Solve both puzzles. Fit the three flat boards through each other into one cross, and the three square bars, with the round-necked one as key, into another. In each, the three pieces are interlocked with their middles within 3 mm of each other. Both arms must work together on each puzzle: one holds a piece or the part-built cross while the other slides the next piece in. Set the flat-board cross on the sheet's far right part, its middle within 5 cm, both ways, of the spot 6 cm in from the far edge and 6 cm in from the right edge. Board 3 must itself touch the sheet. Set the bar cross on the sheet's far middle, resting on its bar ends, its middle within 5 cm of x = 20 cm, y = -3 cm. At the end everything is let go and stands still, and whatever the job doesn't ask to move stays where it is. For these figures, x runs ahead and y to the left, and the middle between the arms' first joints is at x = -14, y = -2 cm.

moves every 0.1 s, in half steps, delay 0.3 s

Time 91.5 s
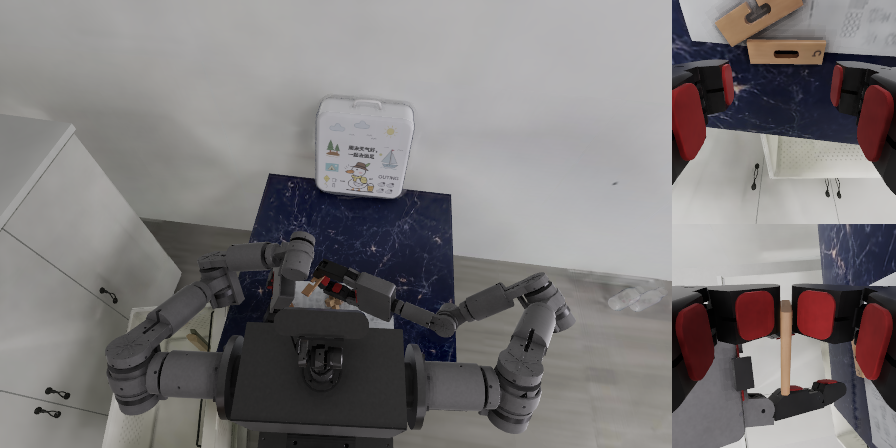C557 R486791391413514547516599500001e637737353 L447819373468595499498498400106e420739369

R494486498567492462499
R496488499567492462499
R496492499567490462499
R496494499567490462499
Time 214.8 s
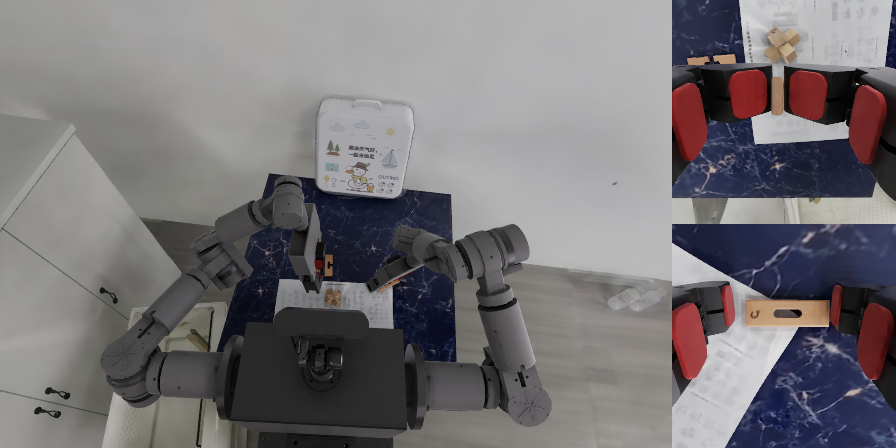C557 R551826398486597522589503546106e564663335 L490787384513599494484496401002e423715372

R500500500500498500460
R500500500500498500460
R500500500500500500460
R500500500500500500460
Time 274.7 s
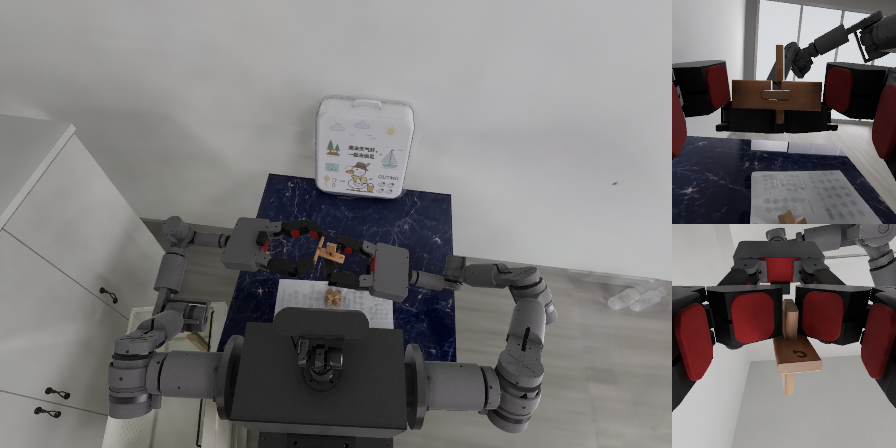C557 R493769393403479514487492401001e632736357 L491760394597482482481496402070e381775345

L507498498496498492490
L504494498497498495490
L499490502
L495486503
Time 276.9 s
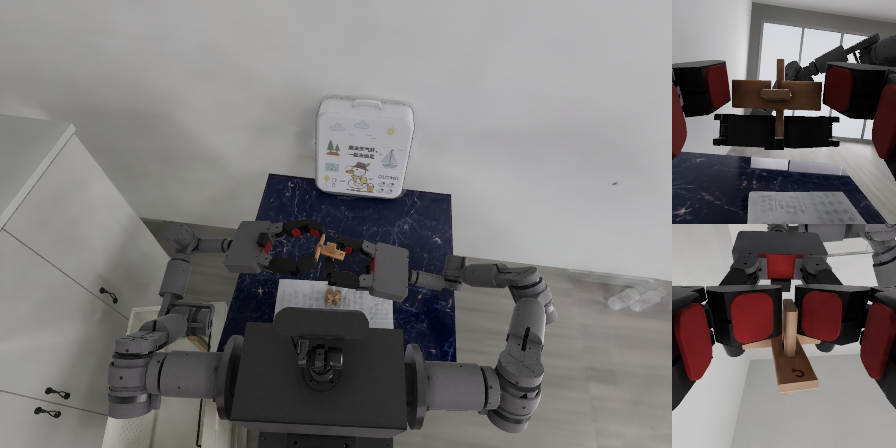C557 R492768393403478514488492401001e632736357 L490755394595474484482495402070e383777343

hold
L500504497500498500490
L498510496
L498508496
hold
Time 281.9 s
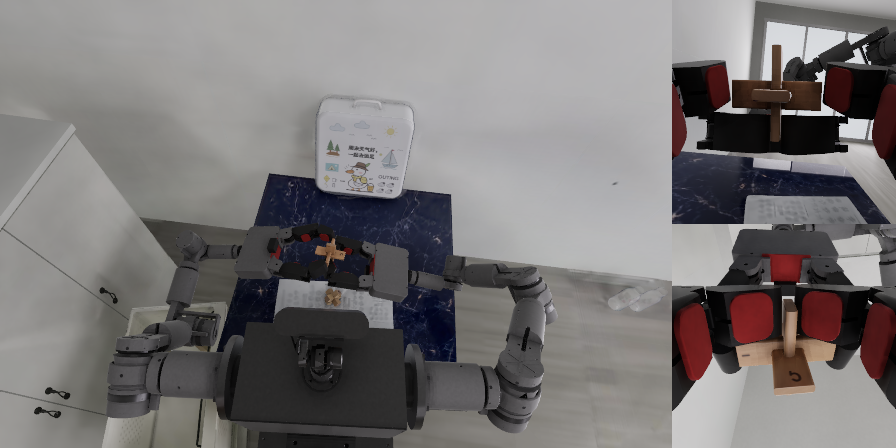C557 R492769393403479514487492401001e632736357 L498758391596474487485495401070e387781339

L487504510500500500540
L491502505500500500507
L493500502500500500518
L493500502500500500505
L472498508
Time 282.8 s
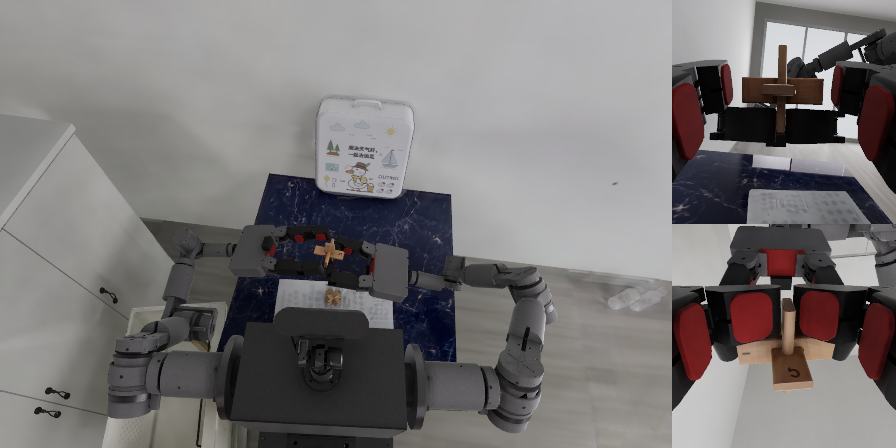C557 R492769393403479514488492401001e632736357 L491759394596474486484494401106e383778342

L485498503
hold
hold
hold
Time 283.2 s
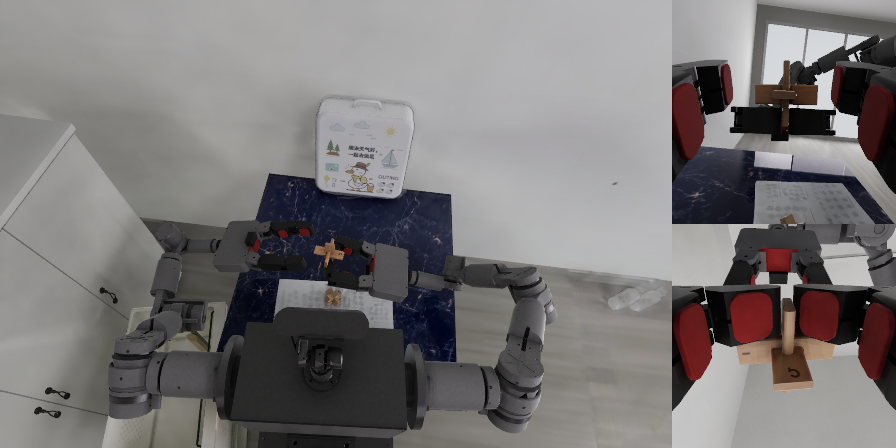C557 R492769393403479514488492401001e632736357 L481757397595473487485495401106e378775345

R508508496498500496500 L507506495501502506500
R517518496499498492500 L513512490501504511500
R528528494499498486500 L523522485502506520500
R535534490498498480500 L531528481503508528500
R546542489496498473500 L541536479505510535500
R550548490496498471500 L546540479507512539500
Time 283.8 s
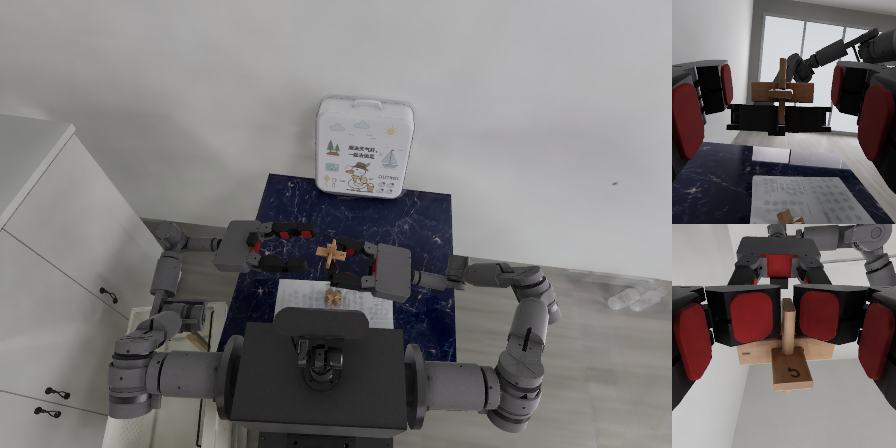C557 R495772392402485513488492401001e635731356 L483760395597481484482494402106e378774345

R553550489496498471500 L553542479511510540500
R554552488496498471500 L559540479515508538500
R554550488497498469500 L559542482517506540500
R554550488497498469500 L558544486517506540500
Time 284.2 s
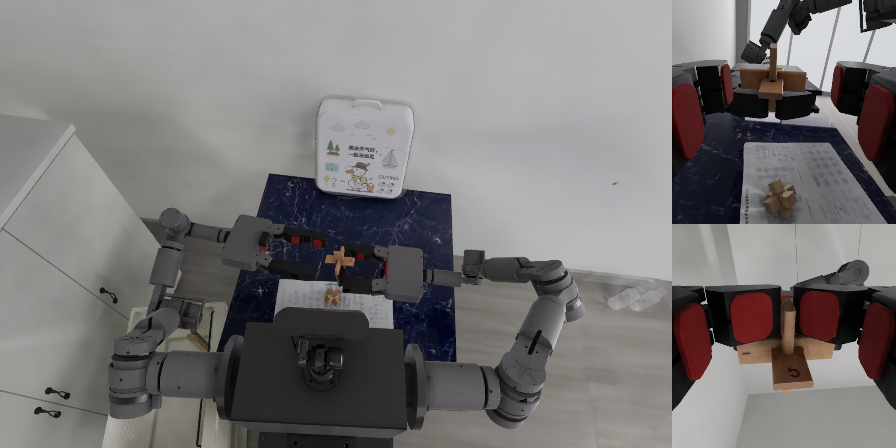C557 R506783389401507511488491401001e643717353 L495769389596513476476493403106e378769351

R554550488496498471500 L560544490519504539500
R554552488496498471500 L562544491519500539500
R548550485497496469500e476428498 L560542493519500537500
R545550483497496469500e463426503 L559542494519500534500
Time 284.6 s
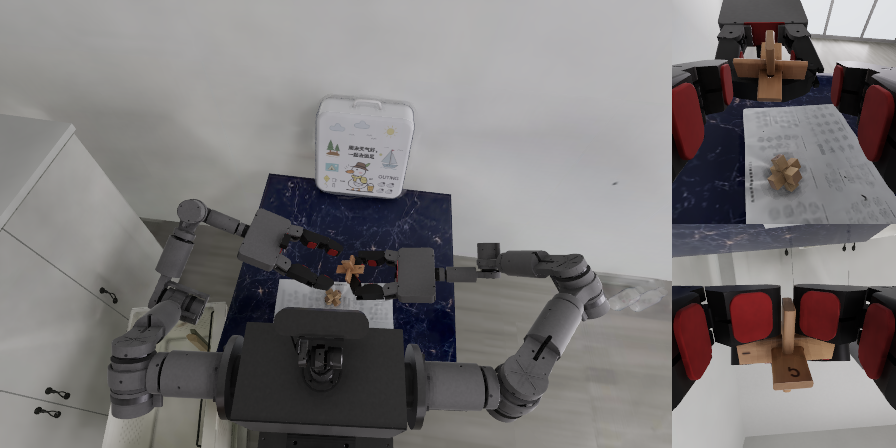C557 R517794386405529509488491401001e644702350 L507779386587543476474498403106e383762358

R548548485496496471500 L553540495515498528500
R551550488496498471500 L549538497512498520500
R547544490497498472500 L541536495507498511500
R540538489499498476500e449452505 L536536491503500505500
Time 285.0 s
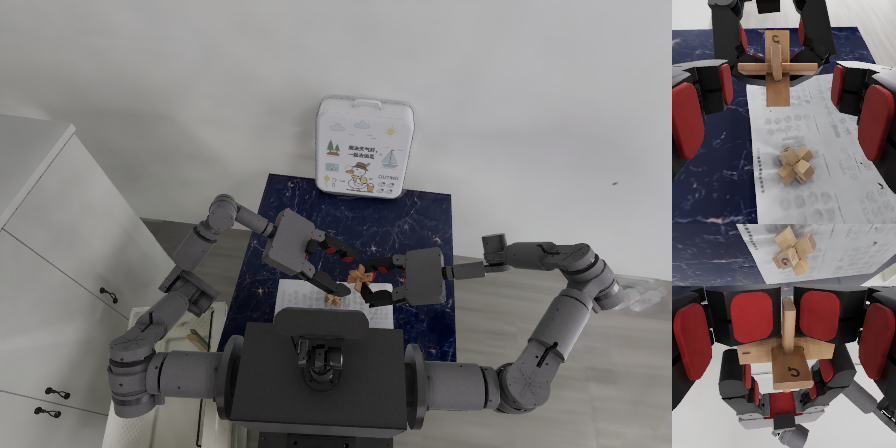C557 R526803383412547506488490401001e640691349 L517787385576562482475503403106e391757364

R526526493498498483500e451466509 L530530491
R518516497499498489500 L525522495
R508506499 L518514497
L513510497
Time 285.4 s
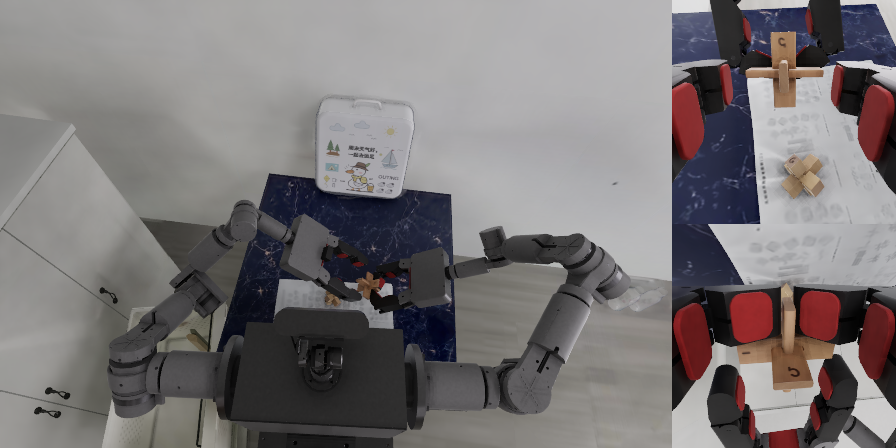C557 R535812380422562504487490401001e634683349 L525794383572567484475504403106e398756365

L507504498
hold
hold
hold
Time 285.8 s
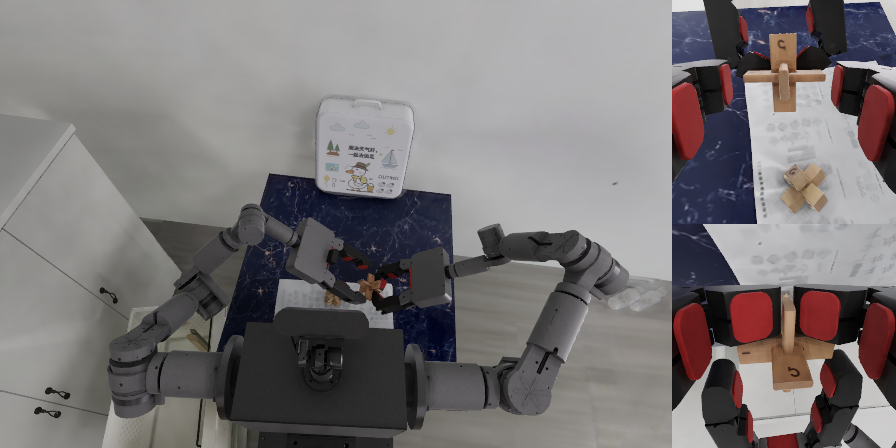C557 R535813381423563504488491401001e632681350 L527796383572567484475504403106e400757364

L499502502498498499460
L497502503497494497460
L499502502498496499460
L499502502500498500460
L508506496500500500496
L516514493500500500477
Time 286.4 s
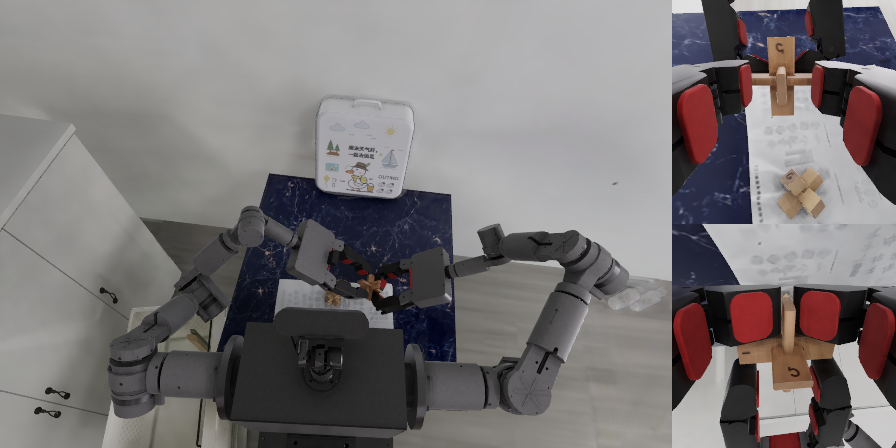C557 R535813381423564504487490401001e631681350 L528796383574566485477503403009e399758364

L518516494
L518514497e502496504
L511508499e496492505
L506500499
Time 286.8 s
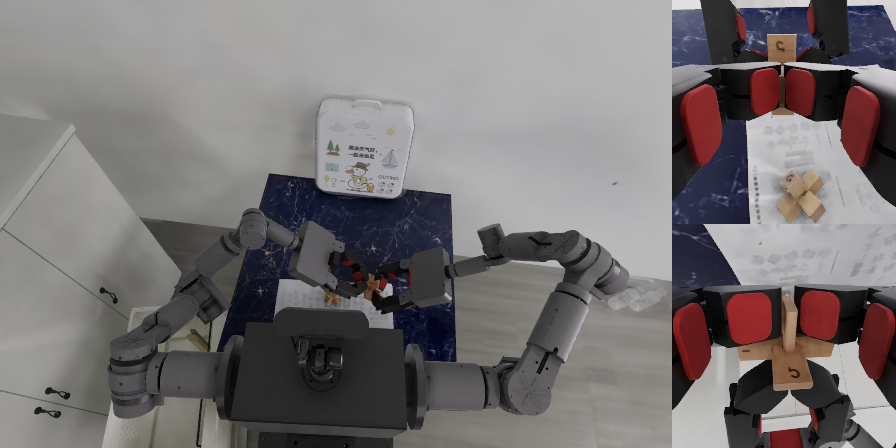C557 R535813381423563504487491401000e631680350 L530799382573566485477503403001e400759363

hold
hold
hold
hold
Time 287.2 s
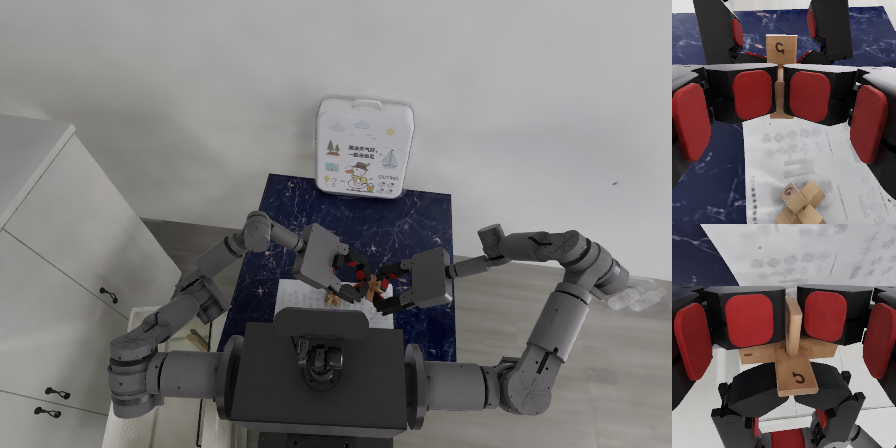C557 R536813380423564504487490401000e631680350 L532799381574566485477504403001e400759363

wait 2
R507496498499500502540
R515488497499500502540
R519486495500502500540
R518486497500502500540
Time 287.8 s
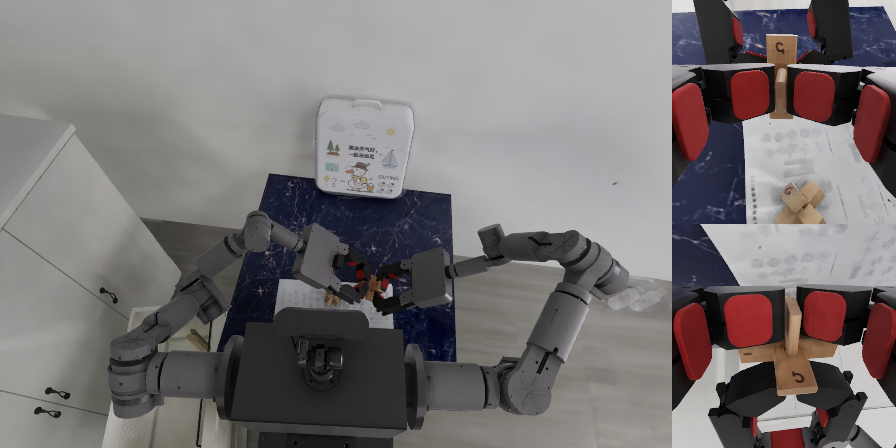C557 R535812380422563503488490401013e632680349 L532799381574566485477503403001e400759363

R515488497498502499540e487484497
R513490497498500499532e483484499
R508494499500500500517
R507502501500502500505
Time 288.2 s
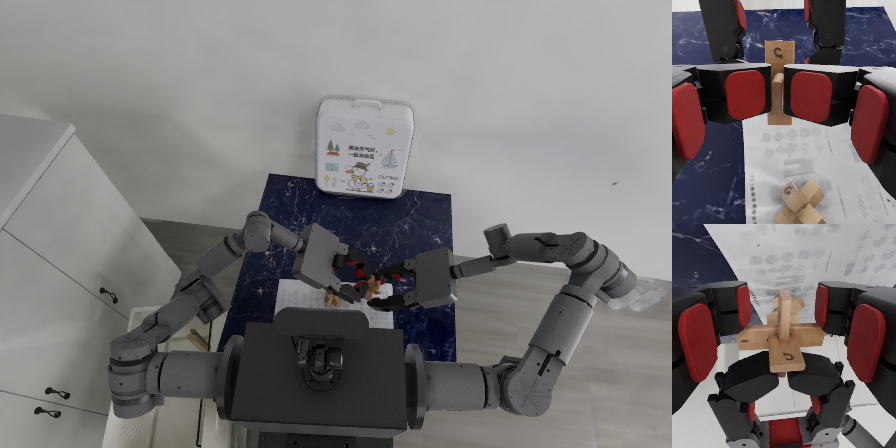C557 R539810379423563504487490401090e633678347 L532799381574566485477503403001e400759363

R527514499
R544524497e506516505
R552528494e508520506
R550526492
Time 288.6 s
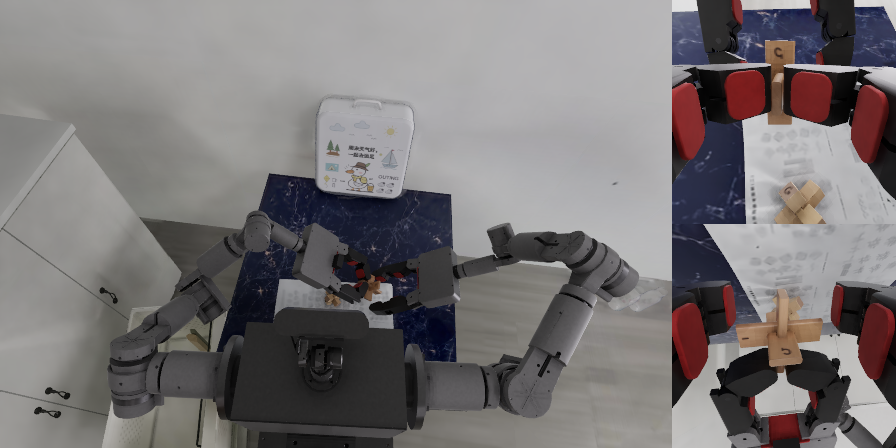C557 R541809379422563504487490401106e633678347 L532799381574566485477503403001e400759363

R548522493
R545522493
R525512495
R508504496
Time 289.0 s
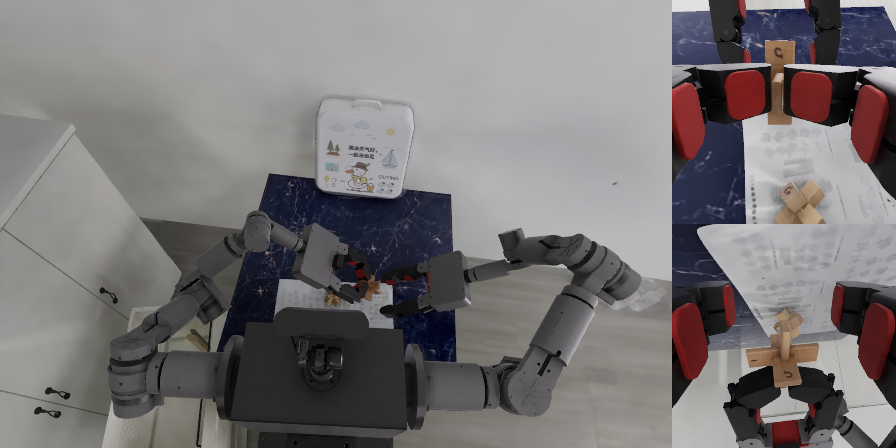C557 R552815378423563504487490401106e635681348 L532799381574566485477503403001e400759363

hold
Re491500505
Re491500505
hold
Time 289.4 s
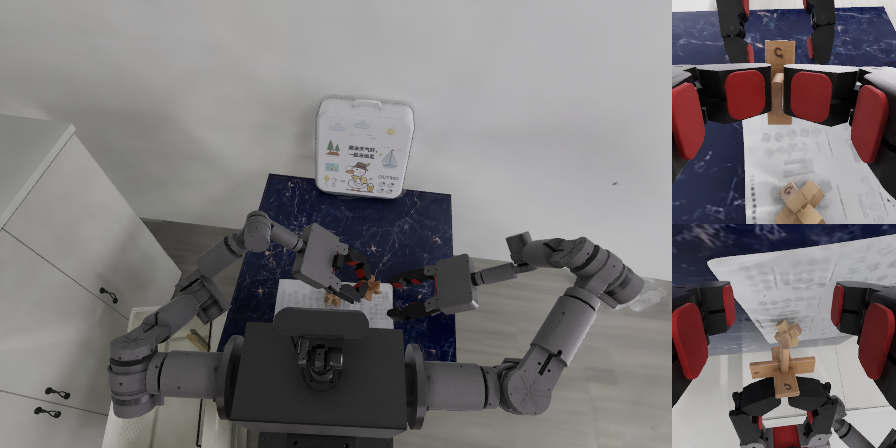C557 R556817377423564504487490401106e637683347 L532799381574566485477503403001e400759363

hold
hold
hold
hold
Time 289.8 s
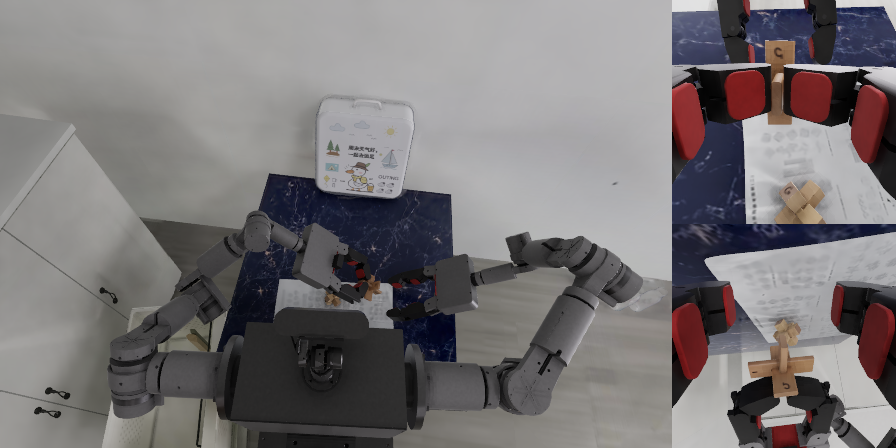C557 R555817377423563504487490401106e636683348 L532799381574566485477503403001e400759363

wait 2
L502512501498500499500
L502522504500498497500
L506538502499498492500
L510550500497498487500
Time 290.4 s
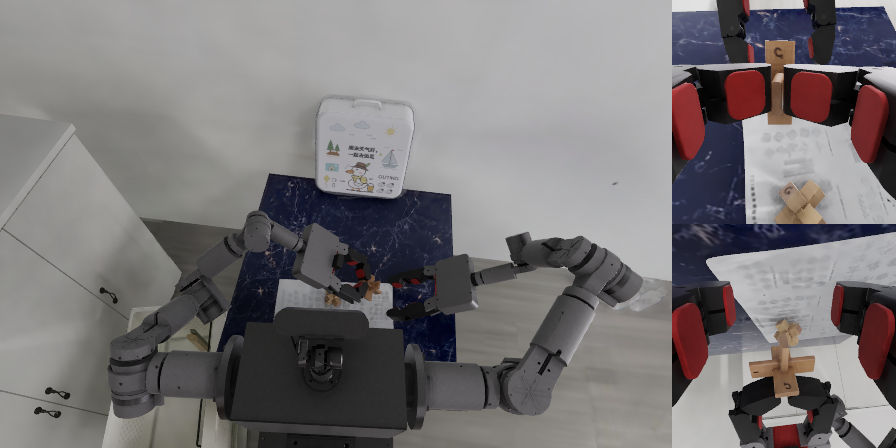C557 R555817377423563504487490401106e636683348 L532800382574565485477504403001e400760362

L511556496496498486500
L514556496497498487500
L516542493498500490500
L519528492498500493500
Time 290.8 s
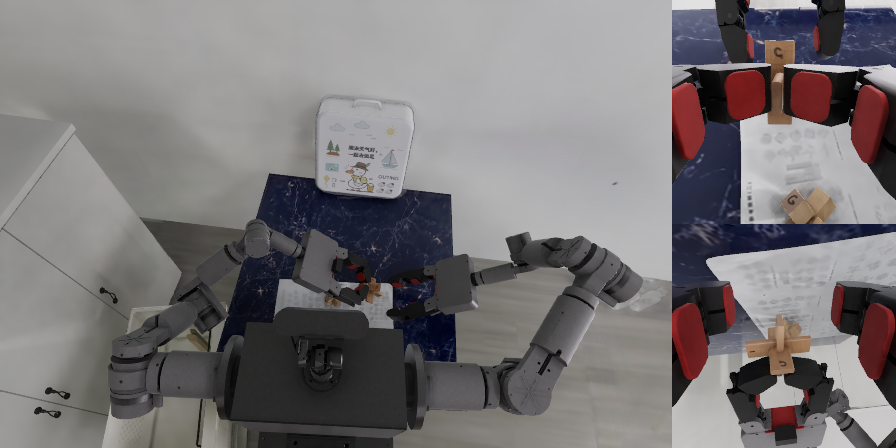C557 R555817377423563504487490401106e636683348 L534809382579560485479504402001e397767357

L515520494
L511518493
L508512496
L505508497
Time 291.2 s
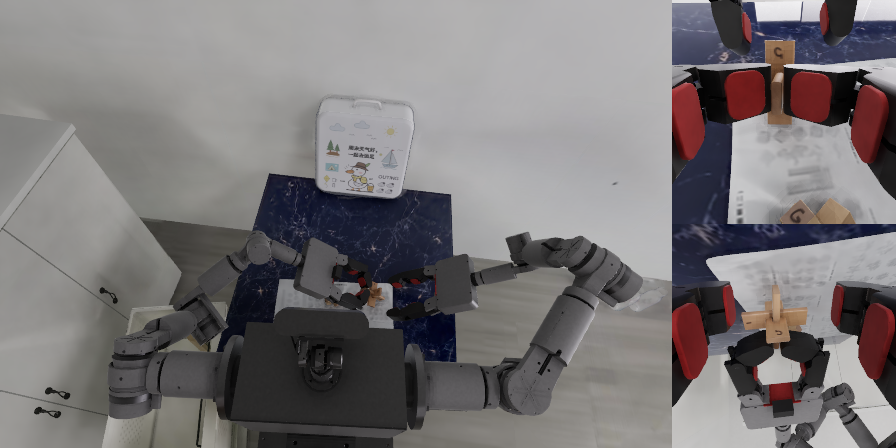C557 R555817377423563504487490401106e636683348 L536817382582556485480504402001e397772352

L504502498
hold
hold
hold
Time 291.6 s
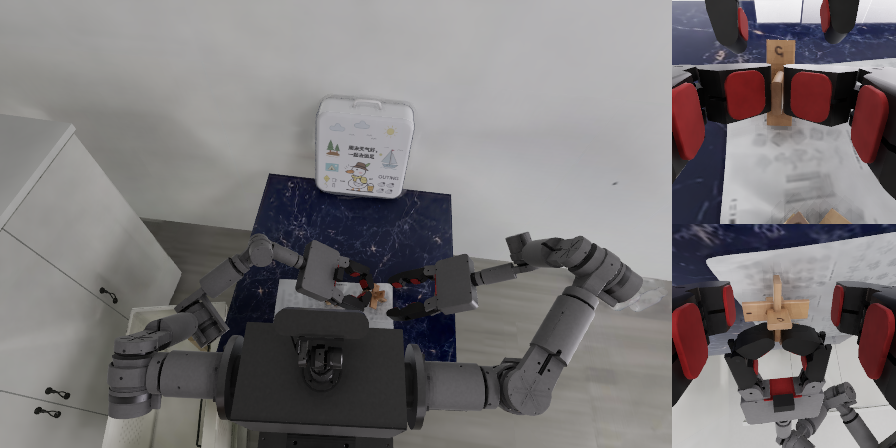C557 R555817377423563504487490401106e636683348 L537819381582555485480504402001e397773351

L504504498
L507506498
L506504499
hold
hold
